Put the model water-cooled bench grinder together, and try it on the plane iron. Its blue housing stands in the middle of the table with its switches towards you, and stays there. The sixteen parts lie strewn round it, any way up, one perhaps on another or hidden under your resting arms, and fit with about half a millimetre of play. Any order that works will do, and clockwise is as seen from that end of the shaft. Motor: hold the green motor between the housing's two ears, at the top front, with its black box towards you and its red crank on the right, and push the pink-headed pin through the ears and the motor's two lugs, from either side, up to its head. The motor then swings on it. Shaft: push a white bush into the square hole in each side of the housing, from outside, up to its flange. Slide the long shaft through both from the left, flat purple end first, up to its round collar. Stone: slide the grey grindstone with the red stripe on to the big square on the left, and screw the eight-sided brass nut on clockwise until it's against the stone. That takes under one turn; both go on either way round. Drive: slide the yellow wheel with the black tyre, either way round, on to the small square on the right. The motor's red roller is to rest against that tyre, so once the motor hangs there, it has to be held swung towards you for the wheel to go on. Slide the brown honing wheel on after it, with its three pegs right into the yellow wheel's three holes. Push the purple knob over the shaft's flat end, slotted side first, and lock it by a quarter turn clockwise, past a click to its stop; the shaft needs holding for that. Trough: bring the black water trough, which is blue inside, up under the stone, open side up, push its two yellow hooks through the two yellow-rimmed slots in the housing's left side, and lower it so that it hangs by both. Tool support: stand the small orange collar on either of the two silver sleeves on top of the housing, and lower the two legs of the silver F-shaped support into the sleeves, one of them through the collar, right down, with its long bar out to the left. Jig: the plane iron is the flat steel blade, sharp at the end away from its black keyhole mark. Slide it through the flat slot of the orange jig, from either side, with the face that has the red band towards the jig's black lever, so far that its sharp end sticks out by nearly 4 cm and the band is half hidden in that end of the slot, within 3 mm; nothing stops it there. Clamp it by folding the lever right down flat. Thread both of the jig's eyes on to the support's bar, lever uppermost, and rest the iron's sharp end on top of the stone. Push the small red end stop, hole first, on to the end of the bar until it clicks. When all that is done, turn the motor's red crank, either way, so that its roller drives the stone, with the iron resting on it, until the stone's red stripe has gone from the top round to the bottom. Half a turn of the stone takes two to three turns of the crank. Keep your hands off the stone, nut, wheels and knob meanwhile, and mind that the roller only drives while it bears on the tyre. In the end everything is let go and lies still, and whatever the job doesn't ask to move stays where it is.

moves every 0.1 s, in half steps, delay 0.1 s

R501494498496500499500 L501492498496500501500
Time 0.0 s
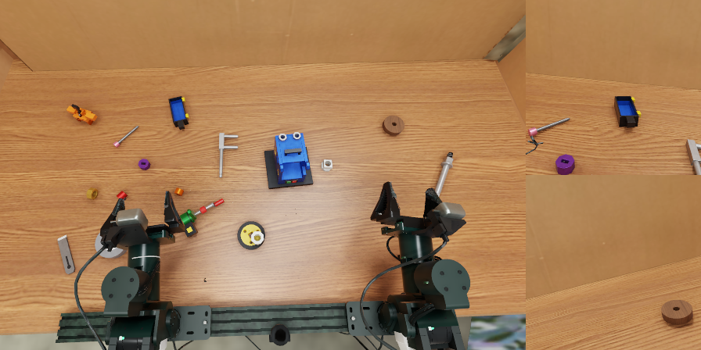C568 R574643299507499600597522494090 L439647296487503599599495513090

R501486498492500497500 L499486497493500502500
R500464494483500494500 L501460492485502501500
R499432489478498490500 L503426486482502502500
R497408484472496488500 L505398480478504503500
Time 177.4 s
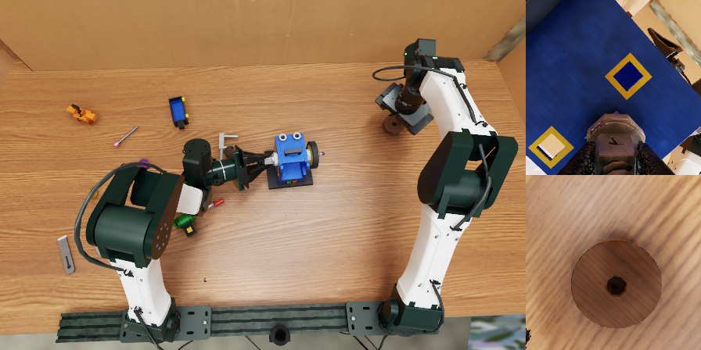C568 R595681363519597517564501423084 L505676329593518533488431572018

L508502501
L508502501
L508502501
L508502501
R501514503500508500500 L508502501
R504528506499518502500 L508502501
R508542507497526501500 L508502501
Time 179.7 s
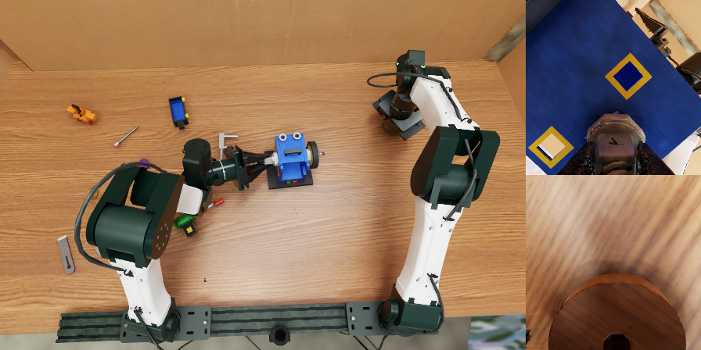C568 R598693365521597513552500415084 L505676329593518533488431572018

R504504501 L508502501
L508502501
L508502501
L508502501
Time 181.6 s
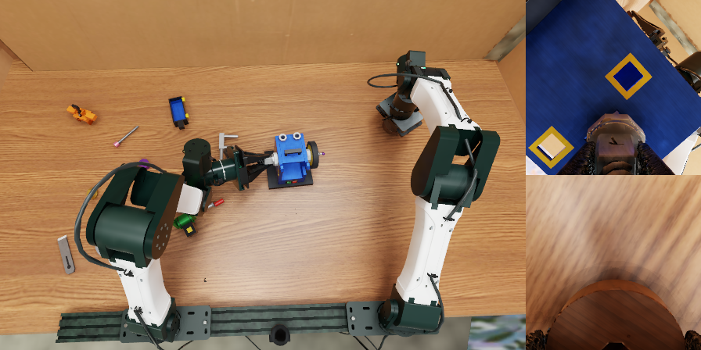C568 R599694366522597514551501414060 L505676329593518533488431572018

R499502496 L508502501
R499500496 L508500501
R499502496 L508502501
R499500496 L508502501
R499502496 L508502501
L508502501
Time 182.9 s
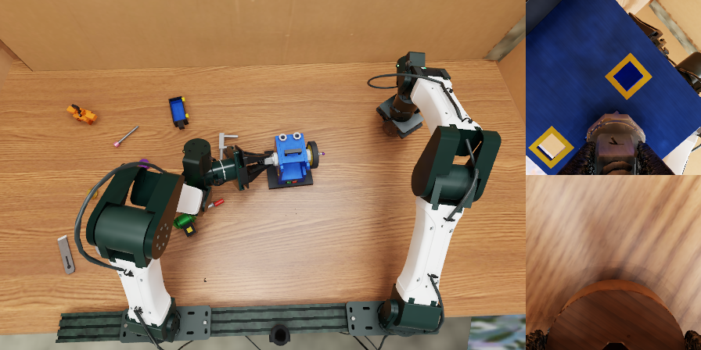C568 R598694363521597509551497414060 L505676329593518533488431572018

R463436502502492524490 L508500501
R446428498502490537490 L508502501
R435422499504488544490 L508502501
R428424494504490550490 L506502500
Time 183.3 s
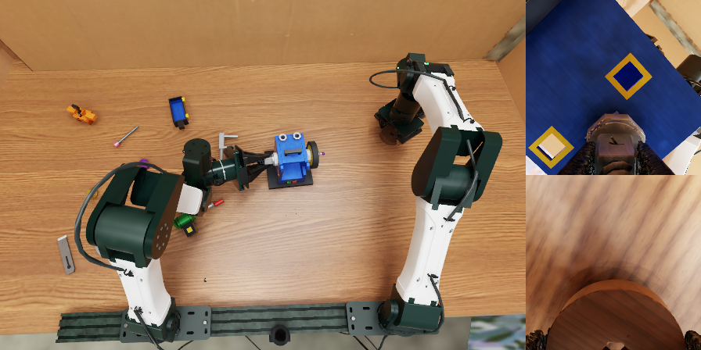C568 R593692354510599496553491416060 L505676329593518533488431572018

R425424496505490554490 L508502501
R423432497508492556490 L508502501
R422442499510494558490 L508502501
R418456491505496559490 L506502500
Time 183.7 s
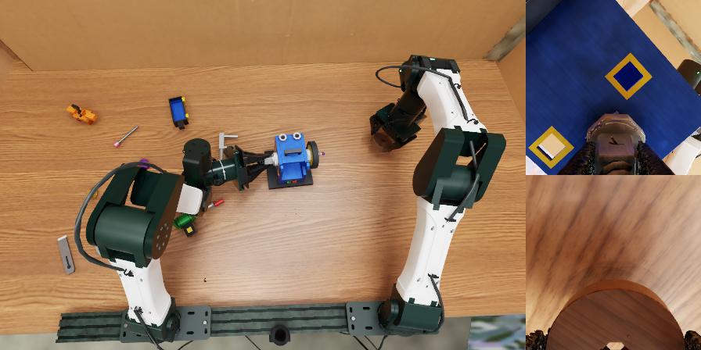C568 R583688348487598487556496417060 L505676329593518533488431572018

R417466482501498559490 L508500501
R419470485502502562490 L508502501
R419468485502504562490 L508502501
R422462488502508562490 L508502501
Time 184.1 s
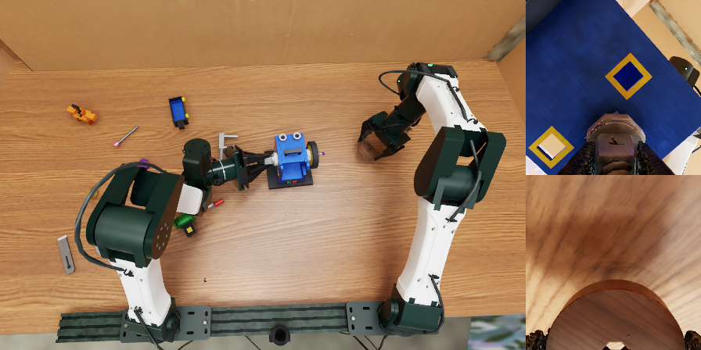C568 R573689341462590479556504417060 L505676329593518533488431572018

R423458490502510562490 L508502501
R425452496504514563490 L506502500
R429450499504516563490 L508500501
R435444503504520563490 L508502501
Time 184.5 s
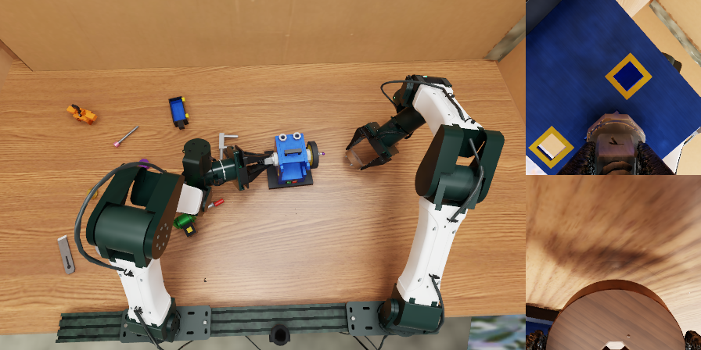C568 R563689334439575474549511414060 L505676329593518533488431572018

R438442508505524561490 L508502501
R444442515505528561490 L508502501
R447440518505530559490 L508502501
R453438526506532557490 L508502501
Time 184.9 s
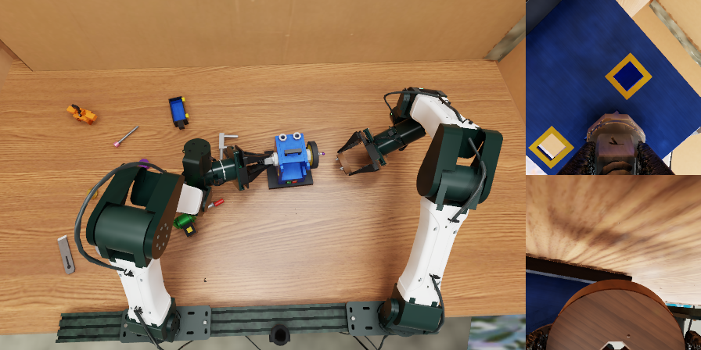C568 R554685330420555477537515408060 L505676329593518533488431572018

R458438530506534555490 L506502500
R465444534508530543490 L506502500
R472454533510524533490 L508502501
R476458532512520525490 L508502501
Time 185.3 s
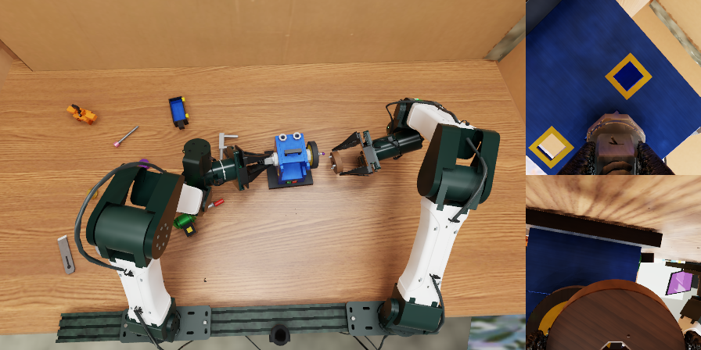C568 R549681330408536485522516404060 L505676329593518533488431572018

R477460530514516522490 L508500501
R477464530513514517490 L508500501
R478466526514512513490 L508502503
R481468525513508511490 L508500501
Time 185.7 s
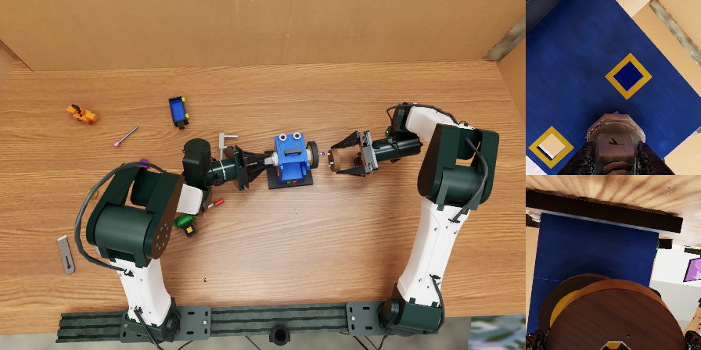C568 R547680330405529491514517402060 L505676329593518533488431572018

R481470523511506510490 L508502501
R484470522512506508490 L508502501
R488470523512506508490 L508500501
R490472524512506508490 L508502501
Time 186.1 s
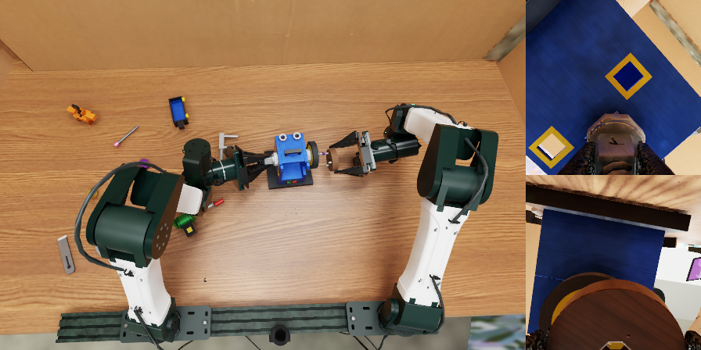C568 R546680331404528492513517402060 L505676329593518533488431572018

R490472522513506506490 L508502501
R493474521511504506490 L508502501
R496476518509504505490 L508502501
R498480512508502503490 L508502501
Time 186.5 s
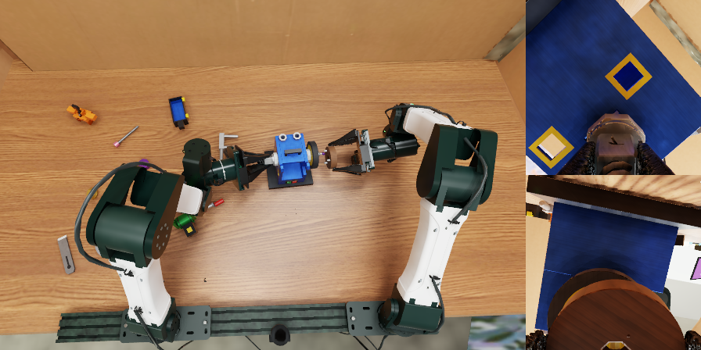C568 R545678332404526495511520403060 L505676329593518533488431572018

R499484510506500500490 L508500501
R500490506 L506502500
R501496503 L508502501
L508502501
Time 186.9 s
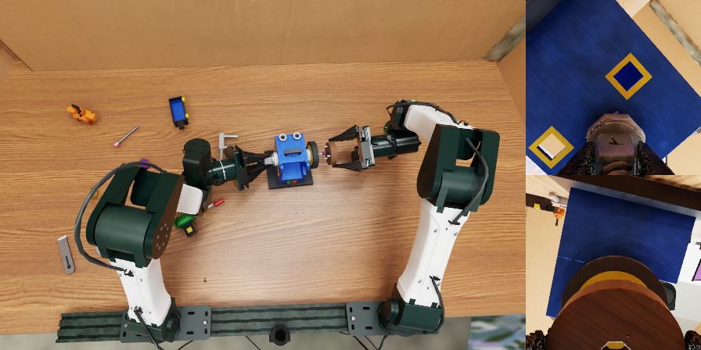C568 R544676334403525496510523403060 L505676329593518533488431572018

L508502501
L508500501
R498502499 L508502501
R494504498 L508500501
R492504499 L506502500
R488504498 L508502501
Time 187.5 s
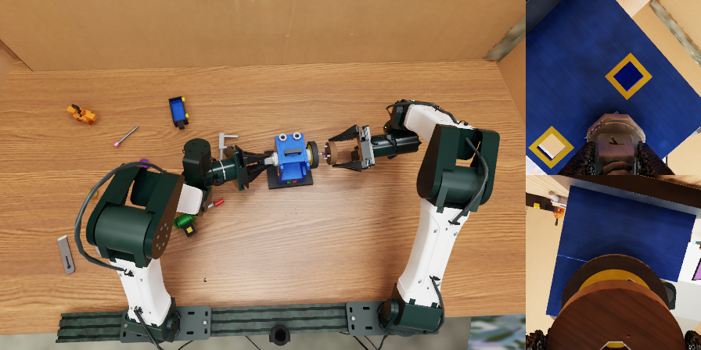C568 R544676334403525496510523403060 L505676329593518533488431572018

R491502497 L506502500
R491502495 L508502501
R492504493 L508502501
R492506493495502502490 L508502501
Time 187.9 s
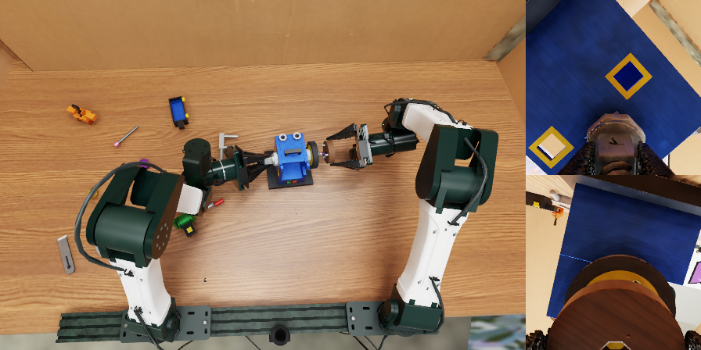C568 R543675334404526496511525404060 L505676329593518533488431572018

R491506490493502502490 L508500503
R490506492495502502490 L508502501
R490504492493502502490 L508500501
R490504492493502502490 L508502501
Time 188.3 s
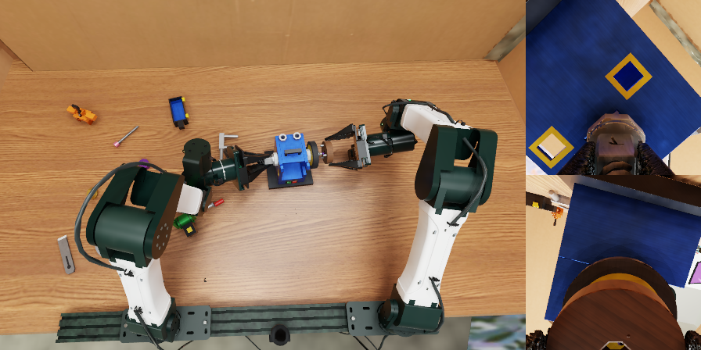C568 R542676334404526496511525404060 L505676329593518533488431572018

R490504492495502502490 L508502501
R488504492 L506502500
R486504491 L508502501
R486504491495500502490 L508502501
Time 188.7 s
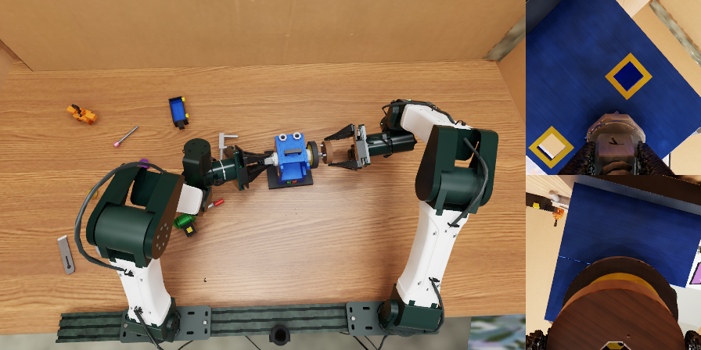C568 R542676334404527496511525404060 L505676329593518533488431572018

R486504491495500502490 L506502500
R487504494 L508500501
R488504492 L508502501
R488504492 L508502503
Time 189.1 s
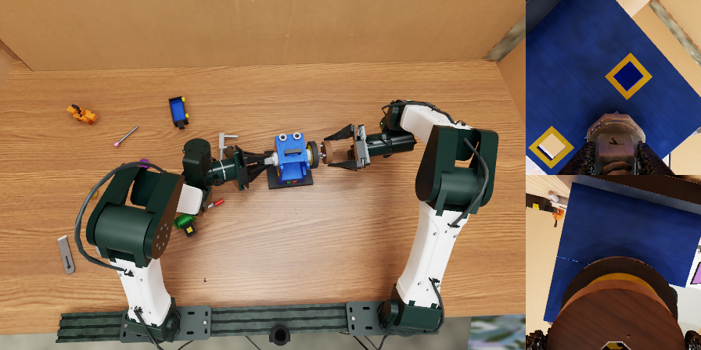C568 R541676334404527496510524403060 L505676329593518533488431572018

R488504492 L506502500
R487504494 L508502501
R489504494495500502490 L508502501
R489504494 L508502501
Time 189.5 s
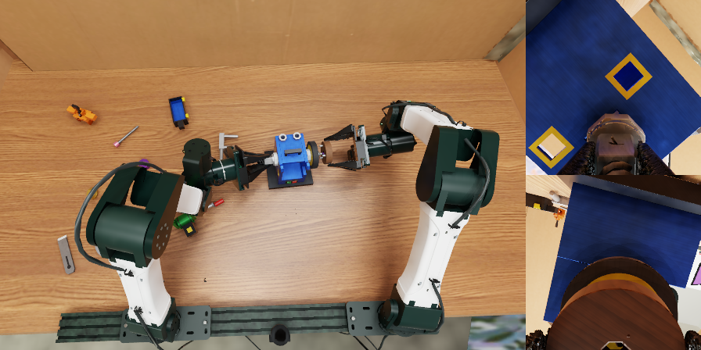C568 R541676334404527497510524404060 L505676329593518533488431572018

R489504494 L508502501
R489504494 L508500503
R489504494 L508502501
R489504494 L508502501
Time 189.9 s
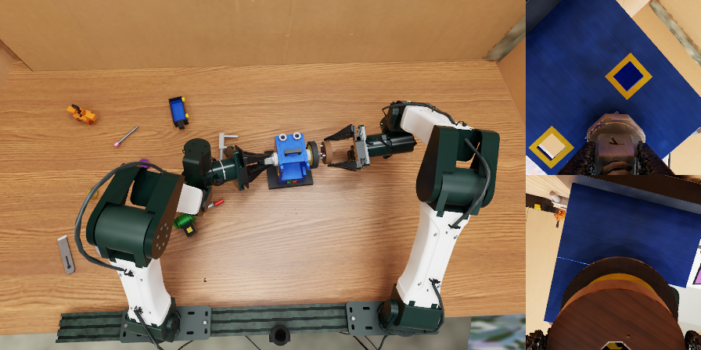C568 R541676334404526497509524403060 L505676329593518533488431572018

R489504494 L508502501
R489504494 L508500501
R489504494 L508502501
R492504493 L508502501
R494506494 L508502501
R494506492 L508500501
R494506492 L508502501
R494508492 L508502501
R495508490 L508502501
R495508490 L506502500
R497508490 L508502501
R501508492 L508502503
R503508492 L506502502
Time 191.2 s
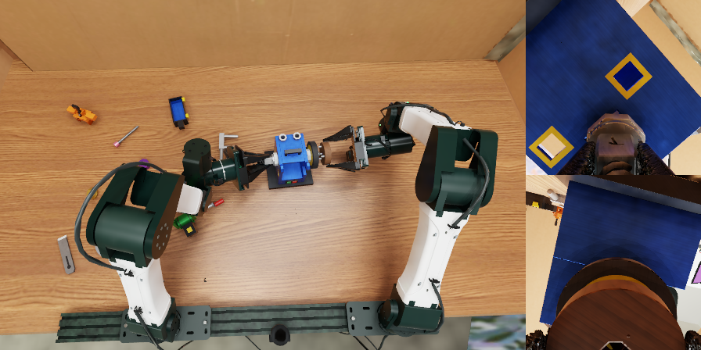C568 R541676333403526497510525404060 L505676329593518533488431572018

R503508492 L508502503
R503508492 L508502501
R503508492494502500490 L508502503
R503508492494502500490 L506502502
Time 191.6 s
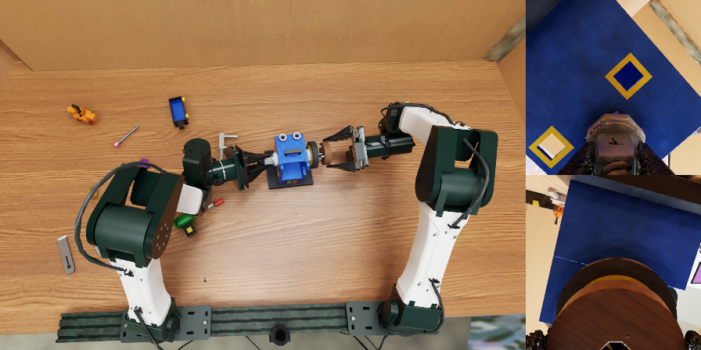C568 R540676333403525497510526404060 L505676329593518533488431572018

R503508492494500500490 L508502503
R503508492493500496490 L508502501
R504508493493500496490 L508502501
R504506493493498496490 L508502503
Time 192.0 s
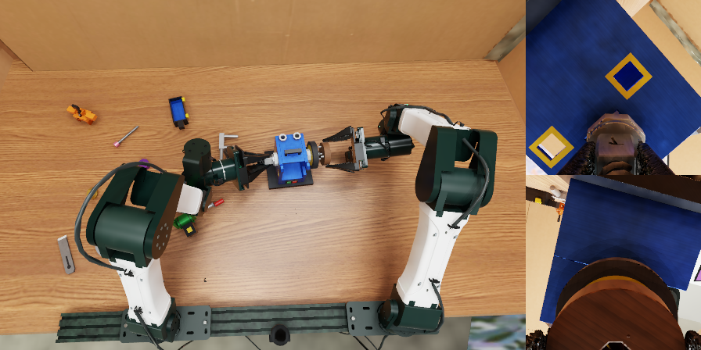C568 R540676333403523498508525404060 L505676329593518533488431572018

R504506493498498495490 L508502503
R504506495498498495490 L508502501
R504506495498498495490 L506502502
R504506495498498495490 L506502502
R504506495 L508502503
R504506495 L508502503
R504506495 L508502503
R504506495 L506500502
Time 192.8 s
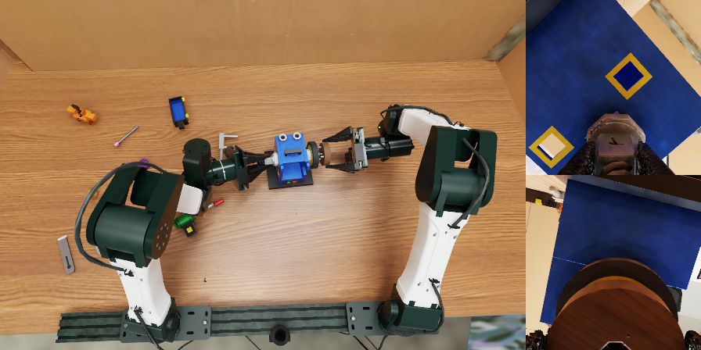C568 R540676333403523498507524403060 L505676329593518532488431572018

R503504497 L506502502
R503504497 L508502503
R503504497 L508502503
R503504497 L508500503
R503504497 L508500503
R503504497 L506502502
R503504497 L508500503
R503504497 L508500503
R503504497 L506500502
R503504497 L506502502
R495504496 L506502502
R487504495499496497490 L506502502
R482502496 L508502503
R478502497498494499490 L506502502
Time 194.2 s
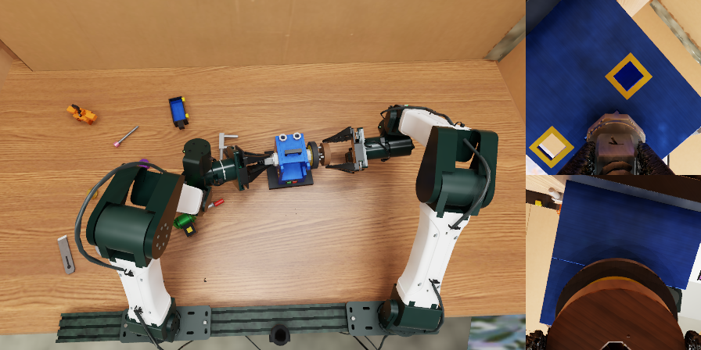C568 R540676333403524498507523403060 L505676329593518532488431572018

R474502495 L506500502
R472502497 L506500502
R470502496502494501490 L508500503
R466502495502494501490 L508500503
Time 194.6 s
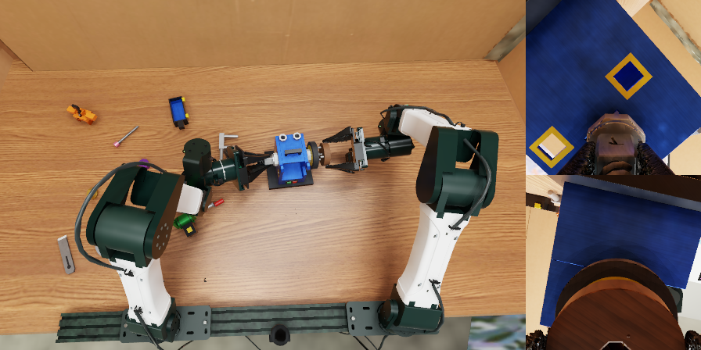C568 R540676333403525498507522403060 L505676329593518532488431572018

R466502495 L506500502
R464502494 L506500502
R466502495499496504490 L506500502
R464502494499496504490 L508502503
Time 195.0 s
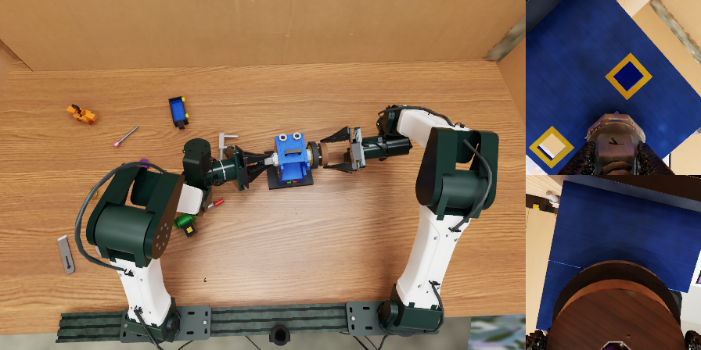C568 R539676333403526498508523403060 L505676329593518532488431572018

R468502495499494504490 L506502502
R468502495498494506490 L506500502
R468502495499494504490 L506500502
R468502495499494504490 L506500502
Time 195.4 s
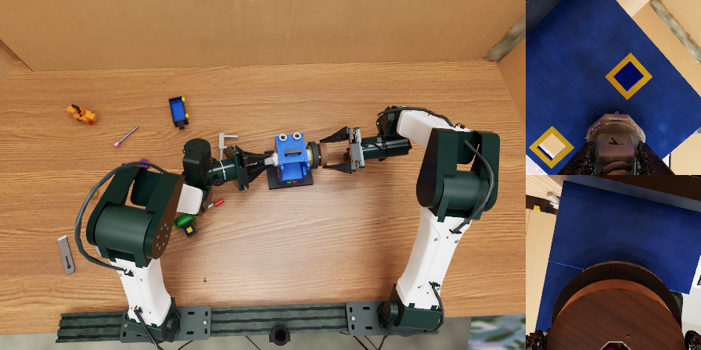C568 R538676333404526499508523403060 L505676329593518532488431572018

R468502495499494504490 L506502502
R468502495501494504490 L508500503
R468502495502494505490 L508500503
R468502495502492507490 L506500502
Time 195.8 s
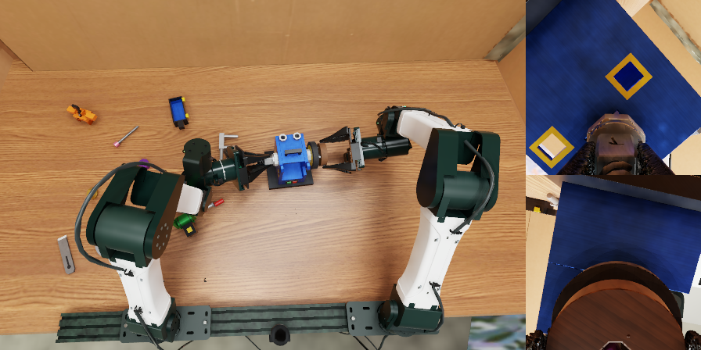C568 R538676333404527499507522403060 L505676329593518532488431572018

R468502495500492506490 L506500502
R468502495502492505490 L506500502
R468504495502494507490 L506500502
R468504495500494506490 L508502503
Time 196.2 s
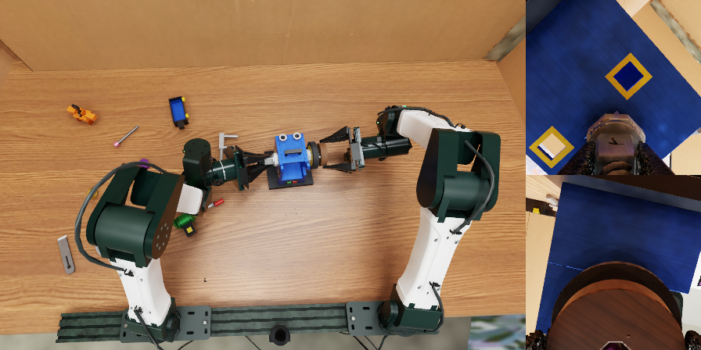C568 R538676333404528498508522403060 L505676329593518532489431572018

R468504493500494506490 L506502502
R472504497508494507490 L506500502
R475502498514496507490 L506502502
R475502498521496507490 L506500502
R475502498523496508490 L506500502
R473502497506494508490 L508502503
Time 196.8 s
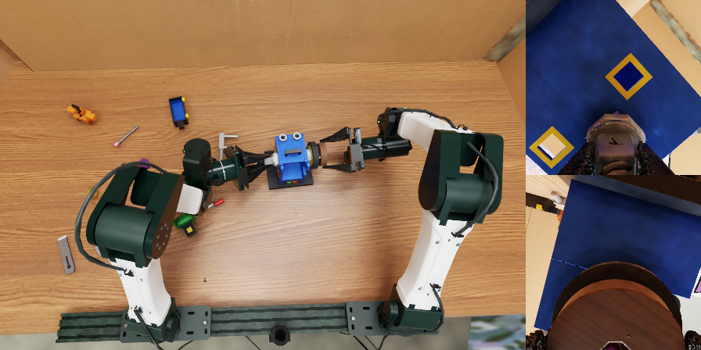C568 R538676333404528501508529405060 L505676329593518532489431572018

R470502496489494507490 L508500503
R472502497478494507490 L506500502
R471502498471496509490 L506502502
R471502498469498510490 L505502504
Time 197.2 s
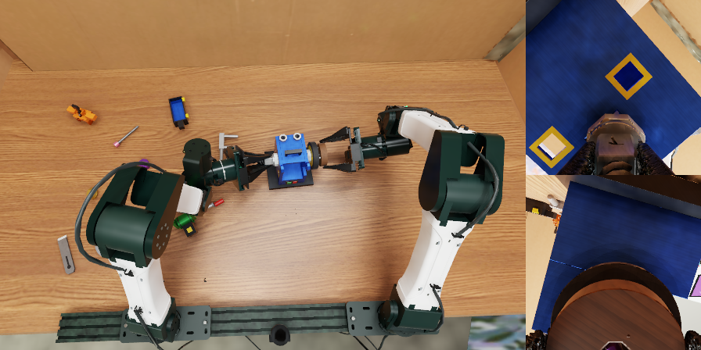C568 R538676333405531498510526404060 L505676329593518532489431572018

R470502500469498510490 L505502504
R472502501483500511490 L505502504
R475502504500500513490 L505500504
R475502504510500514490 L505500504
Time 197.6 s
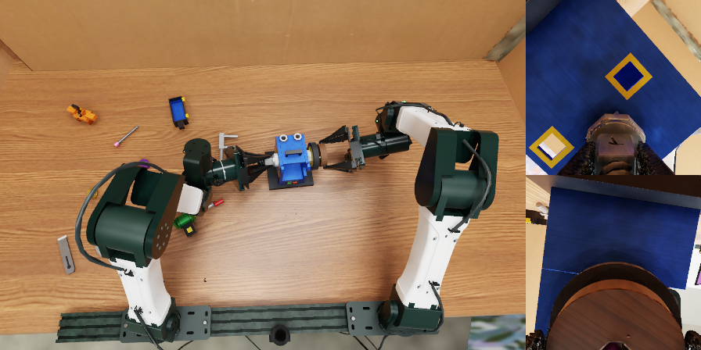C568 R538676332405531494510515402060 L505676328593518532489431572018

R476502502516500514490 L504502506
R478502503515498512490 L504500506
R482500504512498508490 L505500504
R486500504508498507490 L505500504
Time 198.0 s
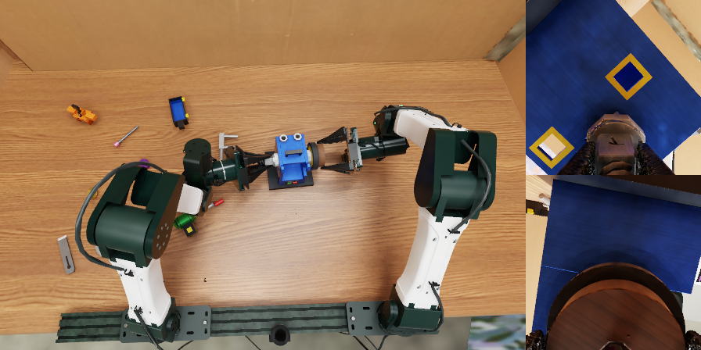C568 R537676332404527496509519402060 L505676328593518532489431572018

R488502504506498506490 L505500504
R488502504507498504490 L505500504
R488502504507498504490 L505500504
R488502504504500506490 L505500504
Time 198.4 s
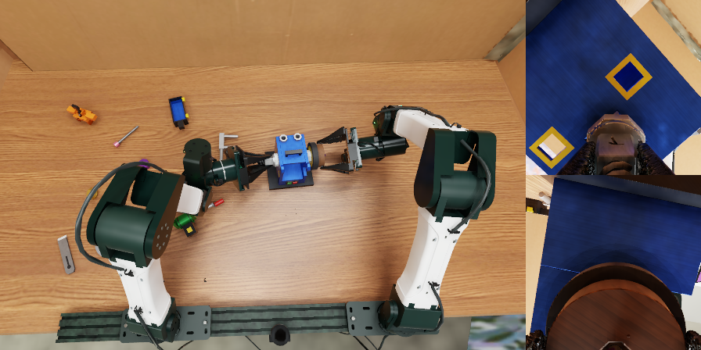C568 R537676332404527496509520402060 L505676328593518532489431572018

R494502504 L505500504
R497500503 L505500504
R497500503 L505500504
R497500503 L504500506
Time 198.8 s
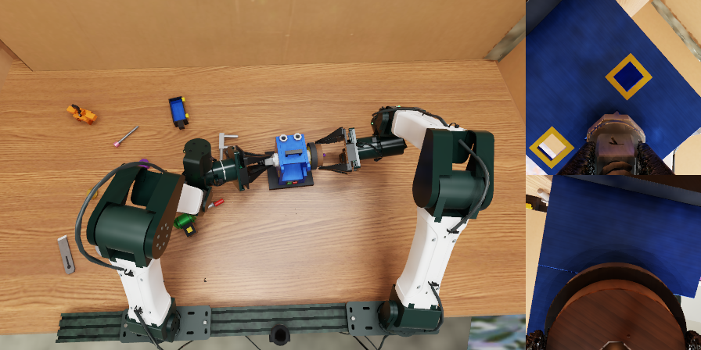C568 R535676332404526496510521403060 L505676328593518532489431572018

R497500503 L505500504
R497500503 L505500504
R497500503 L505500504
R497500503 L504500506
R497500503 L505500504
R497500503 L505500504
R497500503501500503514 L505500504
R497500503501500503514 L504500506
R498502506501500503512 L505500504
R505498510 L505500504
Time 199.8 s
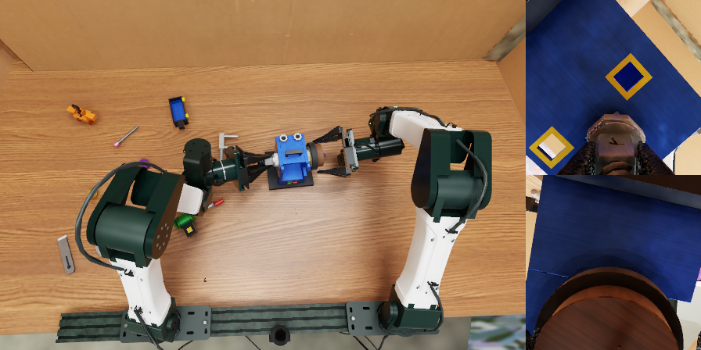C568 R534677331404527494511521403072 L505676328593518532489431572018

R505496510502504505500 L505500504
R505496510 L505500504
R512496508 L505500504
R518494508501504503500 L505500504
R523492508 L505500504
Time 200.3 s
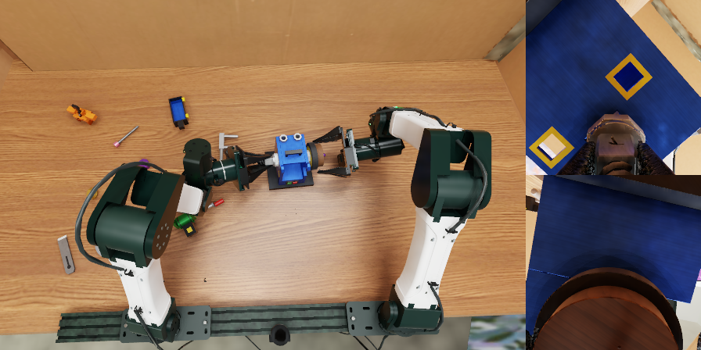C568 R534677331404526494512522403072 L505676328593518532489431572018

R528490510502502501500 L504500506
R540490512 L505500504
R547492512505502498500 L505500504
R547494512510500497500 L505500504
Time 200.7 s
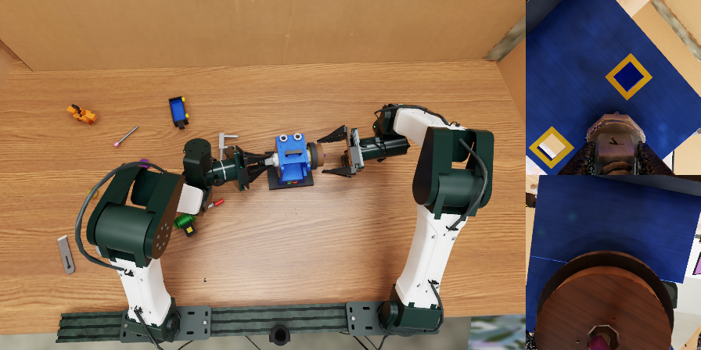C568 R538675331403525494510518402072 L505676328593518532489431572018

R535498510510500497500 L505500504
R531500509508498496500 L505500504
R528500505506498496500 L504500506
R530500506506500496500 L505500504
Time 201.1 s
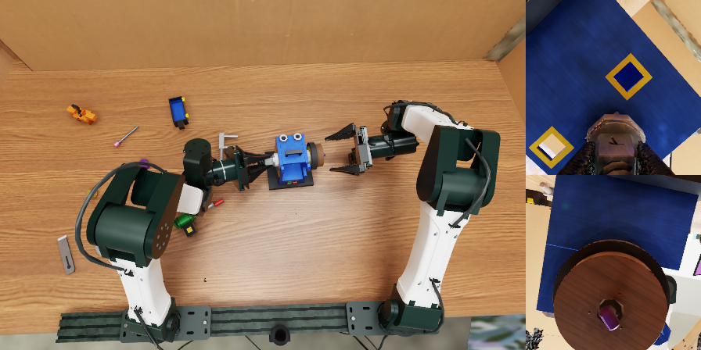C568 R542673332403524495510520403072 L505676328593518532489431572018

R530500504 L505500504
R530498504 L505500504
R530498504 L505500504
R526500505 L505500504
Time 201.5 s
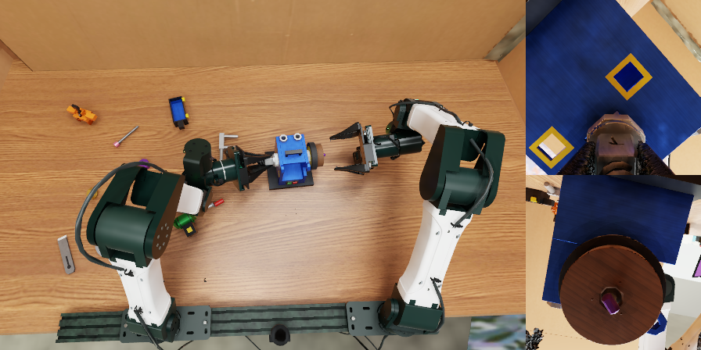C568 R545673332403525496510521403072 L505676328593518532489431572018

R520502505 L505500504
R516502503 L505500504
R514502503 L504500506
R514502503 L505500504
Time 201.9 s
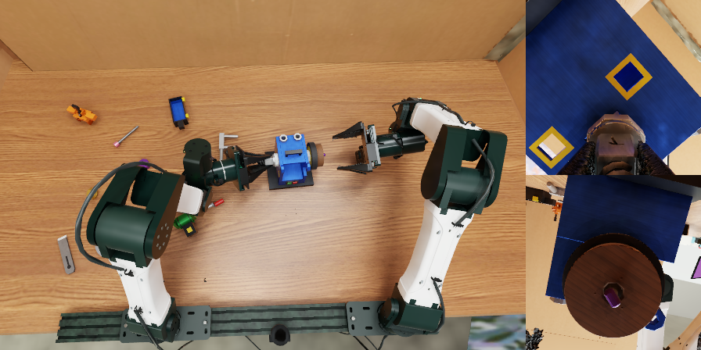C568 R546672332403525496510523403072 L505676328593518532489431572018

R514502503 L504500506
R510502501 L504500506
R506502500 L505500504
L505500504
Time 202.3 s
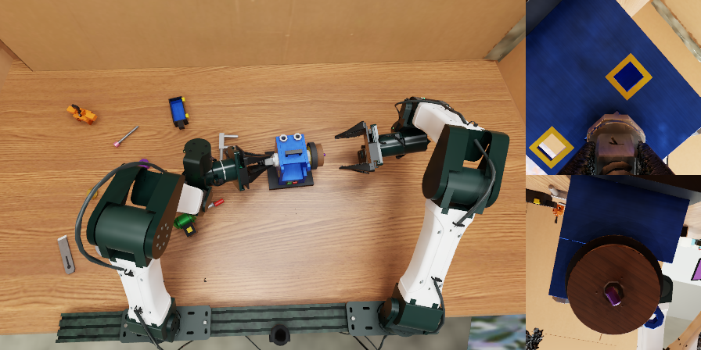C568 R548673332404526496510523403072 L505676328593518532489431572018

L505500504
L504500506
L505500504
L505500504
L505500504
L505500504502498501514
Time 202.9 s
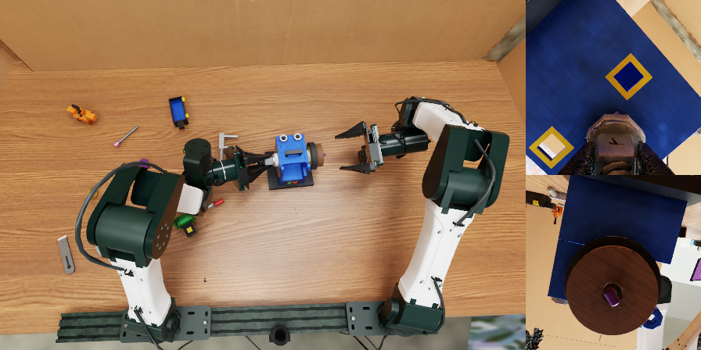C568 R548673332404526496511522403072 L505676328593518532489431572018

L505500504502498501509
L501502504499496502505
L499506504
L498506506
